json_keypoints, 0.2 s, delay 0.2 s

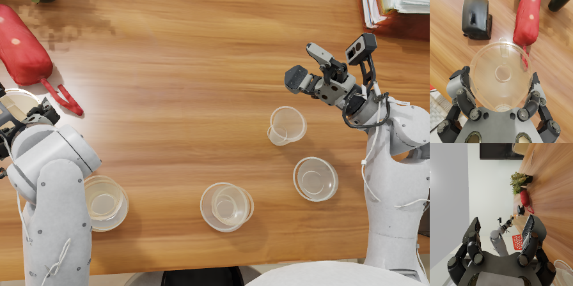R 505 -70 292, 58 81 0, 0 0 -100, 96. L 388 452 187, 51 49 -71, 70 -72 0, 110. Camera 149 206 864, 29 -18 -94, -1 -98 18
{"right": {"points": [435.3, -167.2, 291.1, 504.8, -69.7, 349.7, 505.3, -69.4, 233.6]}, "left": {"points": [327.4, 393.0, 271.6, 433.3, 405.6, 186.5, 343.0, 498.8, 186.9]}}

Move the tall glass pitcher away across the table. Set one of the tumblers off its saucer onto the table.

{"right": {"points": [435.3, -167.2, 290.8, 504.8, -69.8, 348.8, 505.4, -69.5, 234.0]}, "left": {"points": [327.5, 393.1, 266.4, 419.1, 420.7, 181.6, 357.7, 484.1, 181.9]}}
